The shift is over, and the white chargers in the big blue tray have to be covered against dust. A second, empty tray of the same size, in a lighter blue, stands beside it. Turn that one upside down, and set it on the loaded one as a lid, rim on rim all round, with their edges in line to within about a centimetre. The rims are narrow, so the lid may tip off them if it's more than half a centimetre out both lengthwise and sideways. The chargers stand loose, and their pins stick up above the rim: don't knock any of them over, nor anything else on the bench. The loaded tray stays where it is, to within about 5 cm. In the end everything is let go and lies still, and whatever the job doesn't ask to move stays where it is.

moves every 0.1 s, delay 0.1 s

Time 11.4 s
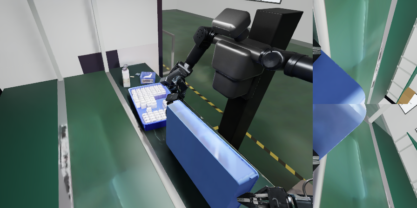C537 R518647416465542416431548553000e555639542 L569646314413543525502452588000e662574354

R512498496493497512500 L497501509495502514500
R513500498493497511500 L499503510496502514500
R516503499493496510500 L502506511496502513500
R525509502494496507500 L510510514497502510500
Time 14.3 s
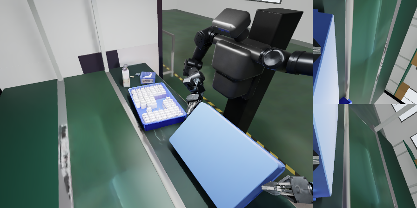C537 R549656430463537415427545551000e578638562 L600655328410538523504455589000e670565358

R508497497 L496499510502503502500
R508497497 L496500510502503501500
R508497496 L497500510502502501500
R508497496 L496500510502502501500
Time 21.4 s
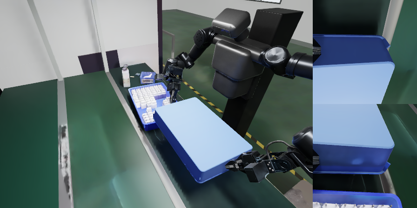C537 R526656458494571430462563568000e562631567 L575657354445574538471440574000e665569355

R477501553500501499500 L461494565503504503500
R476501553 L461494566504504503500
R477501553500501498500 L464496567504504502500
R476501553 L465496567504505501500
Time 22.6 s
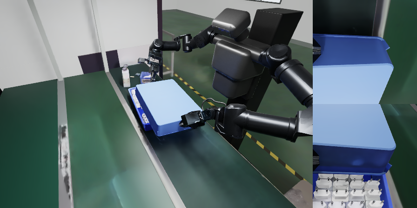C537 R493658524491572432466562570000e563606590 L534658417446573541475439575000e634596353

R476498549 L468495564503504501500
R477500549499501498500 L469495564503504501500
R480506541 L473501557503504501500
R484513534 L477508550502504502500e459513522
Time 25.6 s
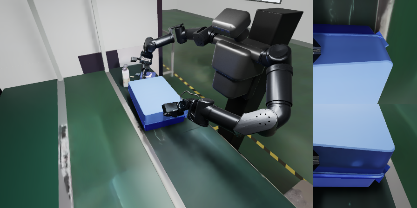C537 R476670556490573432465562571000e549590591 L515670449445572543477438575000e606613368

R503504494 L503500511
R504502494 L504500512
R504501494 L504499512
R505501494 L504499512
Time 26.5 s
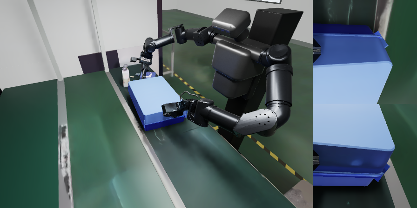C537 R475671556490573432465561571000e549591590 L515671449445572543477438575000e606613368

R504501494 L504499512
R505501494 L504499512
R505501494 L504499512
R505501493 L504499511
R503501497 L506499508
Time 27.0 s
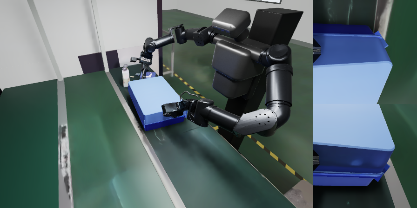C537 R475671556490573432465561571000e549591590 L515671449445572543477438575000e606613368

R501502501 L507500504
R499502506 L509499499
R496501510 L509500494
R494488514501500500514 L508488488500500499514
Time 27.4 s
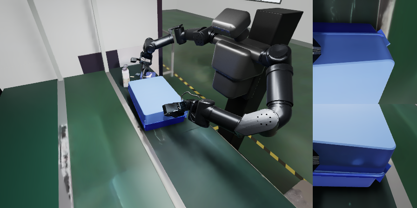C537 R476671557492571430466564569000e548591590 L517670449446571545479437574000e608612366

R493475514501500500514 L507476486500500499514
R493462515501500501534 L504461486500500501534
R495457515501500500525 L503454487499500501526
R498463514502499499530 L502457490500500501530
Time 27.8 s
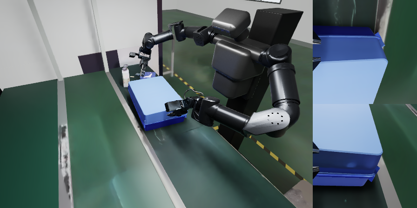C537 R473659562491570429466564568026e547585591 L520661444447572545477437574026e611607362

R499471511502500499518 L501464491500500502518
R499485505501500500511 L502481494499500501511
R499495501 L501493498e499492497
R501502501
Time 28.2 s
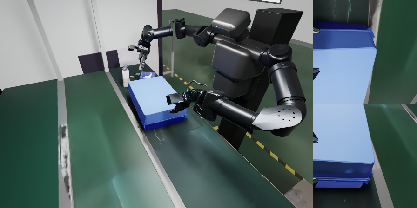C537 R472649565491571430466563569049e547581591 L520649441446571545478437574050e613602359

hold
hold
hold
hold
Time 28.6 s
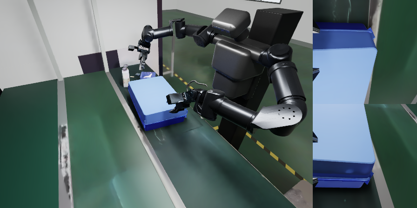C537 R472649565491571430465563569049e547581591 L521649441446571544478437575050e613601359

hold
hold
hold
hold
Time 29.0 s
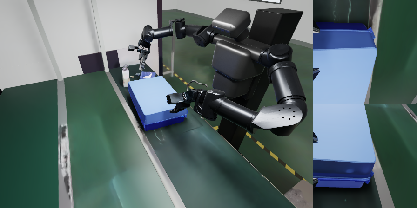C537 R472650565492571431465563569049e547581591 L521649441446571545478437575050e613601358

hold
hold
hold
hold
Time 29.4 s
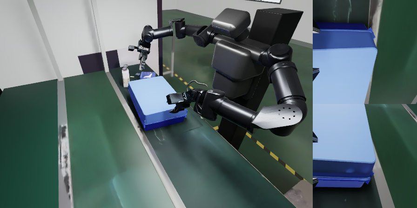C537 R472650565492572431465563569049e547581591 L521649441446571545478437575050e613601358

hold
hold
hold
hold
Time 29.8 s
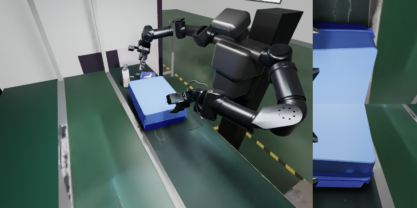C537 R472650565492572431465563569049e547581591 L521649441446571545478437575050e613601358

done
